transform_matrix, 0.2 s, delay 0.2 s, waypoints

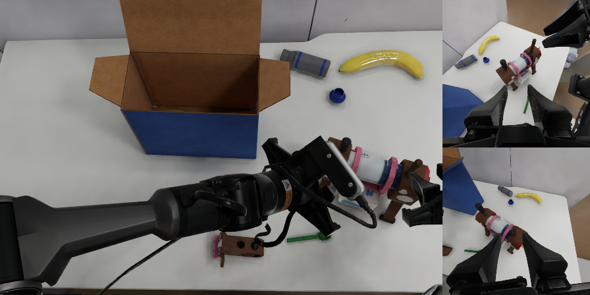R 212 -309 211, 74 22 -64, 29 -96 1, 40. L 213 -146 204, 37 -61 -70, -86 -52 0, 40. Camera -11 -21 851, 40 5 -92, 1 -100 -5
right matrix: 0.613 0.285 0.736 0.212 0.188 -0.958 0.215 -0.309 0.767 0.006 -0.641 0.211; gripper: 0.040
left matrix: 0.366 -0.855 0.367 0.213 -0.597 -0.519 -0.612 -0.146 0.714 0.005 -0.700 0.204; gripper: 0.040

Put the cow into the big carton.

right matrix: 0.622 0.262 0.738 0.213 0.163 -0.965 0.205 -0.313 0.766 -0.007 -0.643 0.208
left matrix: 0.371 -0.846 0.382 0.245 -0.586 -0.532 -0.611 -0.158 0.721 0.003 -0.693 0.210
